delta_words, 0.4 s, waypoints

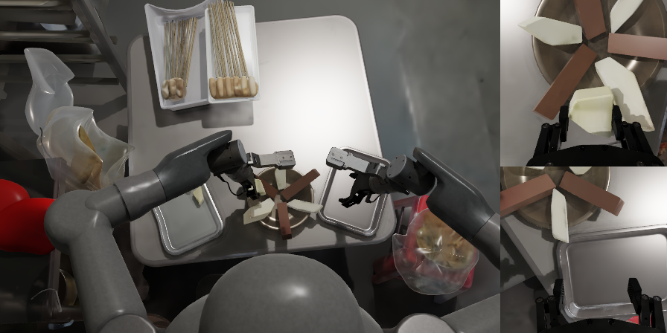R 243 1162 305, -32 94 15, 43 1 90, 68. L -7 1218 328, 25 97 -1, 20 -6 -98, 44. Camera 1347, -1 95 30, 100 1 0

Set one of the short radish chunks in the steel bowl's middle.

R right 42 down 2 near 6 tipright 1 open 1 L right 44 down 5 near 5 ccw 6 tipright 1 close 7
